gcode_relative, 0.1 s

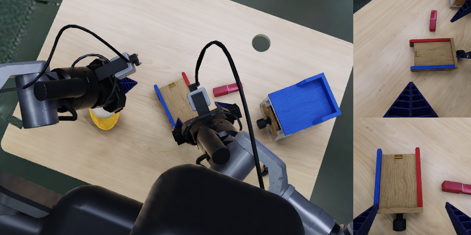R 323 45 85, 42 42 -80, 70 -71 -1, 98. L 324 207 151, 46 -48 -74, -72 -70 1, 0. Camera 118 24 1226, 15 6 -99, 35 -94 0

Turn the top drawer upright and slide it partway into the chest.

T1 G91 G1 X-0.5 Y8.3 Z-3.3 A0.2 B0.0 C0.1 S99.6
